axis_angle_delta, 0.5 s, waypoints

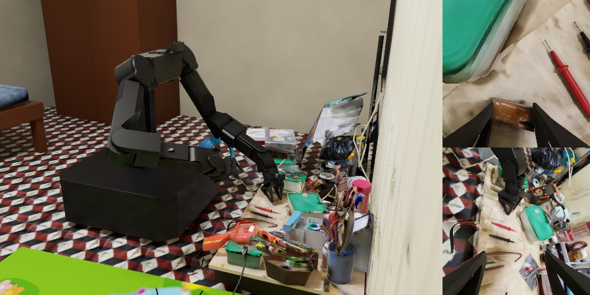R 524 -166 221, 40 77 -49, 82 -7 56, 69. L 649 54 25, 41 -34 -85, -63 -77 0, 44. Base. Camera 1015 -1577 878, -34 88 -34, 93 36 0

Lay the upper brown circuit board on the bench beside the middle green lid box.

right position: 0.0 0.0 0.0; rotation: 0.80 -0.30 0.52 0.1; gripper: 7.0
left position: 0.1 0.0 -1.1; rotation: -0.32 -0.88 -0.35 0.2; gripper: 0.0
base: 0.0 0.0 0.0
